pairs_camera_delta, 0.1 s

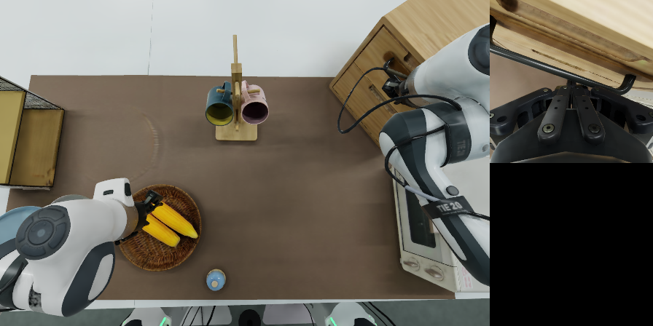R 420 -171 553, 34 -11 94, 82 53 -23, 0. L -280 152 618, -1 16 99, 56 -82 14, 64. Camera 758, 1 -16 -99

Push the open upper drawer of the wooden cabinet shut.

R: position x=-7 y=+6 z=-4 rotation rx=-0.9 ry=+2.6 rz=-0.8 grip=-1 | L: position x=+8 y=+6 z=+6 grip=-1
